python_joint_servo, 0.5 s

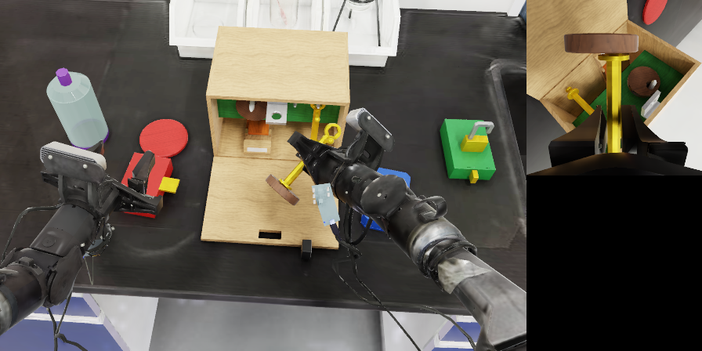R joints 23 114 -79 59 9 -3, 505 -55 158, 73 42 -54, 13 69 71, 11. L joints -12 91 -42 0 -31 2, 449 213 218, 96 -20 -22, 22 98 5, 57. Camera 17 -17 816, 56 4 -82, 7 -100 0
right.servo_j([0.408, 1.981, -1.380, 1.029, 0.159, -0.057])
right.gripper.move(0.011)
left.servo_j([-0.202, 1.585, -0.735, 0.004, -0.545, 0.037])
left.gripper.move(0.057)

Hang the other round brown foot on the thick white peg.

right.servo_j([0.331, 1.915, -1.398, 1.150, 0.409, -0.010])
right.gripper.move(0.000)
left.servo_j([-0.369, 1.595, -0.682, -0.013, -0.689, 0.084])
left.gripper.move(0.066)
